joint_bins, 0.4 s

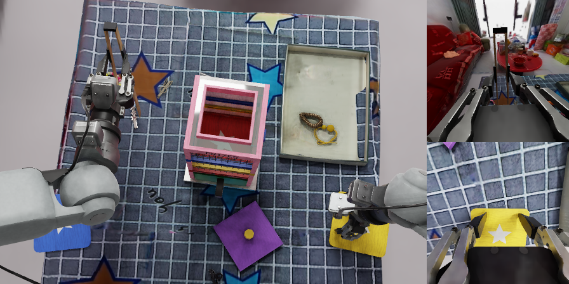R joints -5 14 -68 111 21 -34 -36, 291 -282 13, 3 16 -99, 98 -18 0, 70. L joints -14 -29 85 -123 -76 -20 -64, 548 210 265, 95 0 -31, 0 -100 -1, 33. Camera 137 3 1155, 27 1 -96, 4 -100 0

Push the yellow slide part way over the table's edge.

128 128 128 128 128 128 128 178 128 128 128 128 128 128 128 80
